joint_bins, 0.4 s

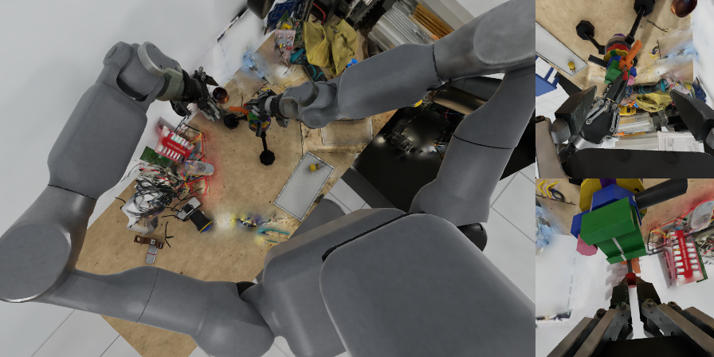R joints -114 -66 65 116 -53 -1 -17, 501 27 254, 50 47 -72, -70 72 -2, 11. L joints -62 -52 96 -87 121 -23 -61, 514 90 336, 1 -44 -90, 100 -4 3, 87. Camera 172 95 1094, 11 -5 -99, -39 -92 0

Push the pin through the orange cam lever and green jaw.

124 127 127 127 126 125 127 0 128 128 128 128 128 128 128 255
